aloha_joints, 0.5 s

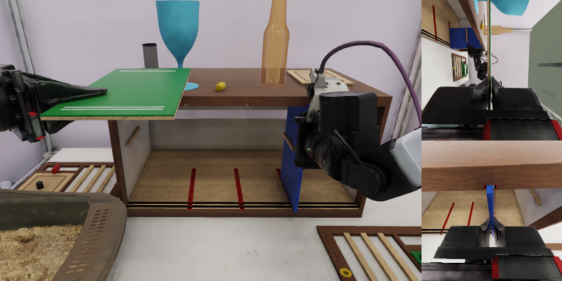R joints 30 84 35 38 28 5, 399 -172 172, 99 2 -15, 2 -100 0, 6. L joints 0 32 31 2 44 -91, 211 163 330, 72 -70 1, -1 1 100, 6. Camera -145 6 425, 92 2 -40, 2 -100 0
[-0.004, 0.550, 0.540, 0.031, 0.771, -1.587, 0.07, 0.518, 1.459, 0.612, 0.657, 0.487, 0.093, 0.07]

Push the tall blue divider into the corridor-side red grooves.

[-0.004, 0.550, 0.540, 0.031, 0.771, -1.587, 0.00, 0.478, 1.562, 0.673, 0.743, 0.442, 0.061, 0.00]
